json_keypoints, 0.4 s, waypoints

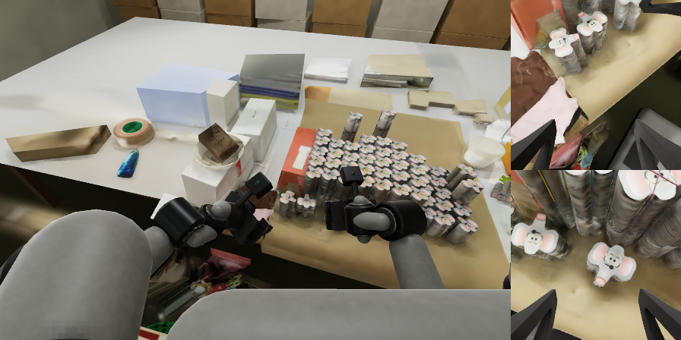R 437 -157 96, 61 4 -79, 7 -100 1, 68. L 402 52 122, 39 -59 -70, -83 -56 1, 67. Base. Camera 63 60 645, 69 1 -72, 0 -100 -1
{"right": {"points": [363.9, -161.0, 191.4, 434.1, -112.5, 96.2, 440.0, -200.6, 96.7]}, "left": {"points": [354.8, 123.4, 206.2, 365.9, 27.9, 122.3, 437.8, 76.5, 121.5]}, "base": [0.0, 0.0, 0.000]}

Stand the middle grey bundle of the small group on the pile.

{"right": {"points": [374.1, -89.2, 190.5, 447.7, -40.6, 98.1, 453.8, -128.0, 98.4]}, "left": {"points": [354.8, 123.3, 206.0, 365.4, 27.5, 122.2, 438.1, 76.5, 121.2]}}
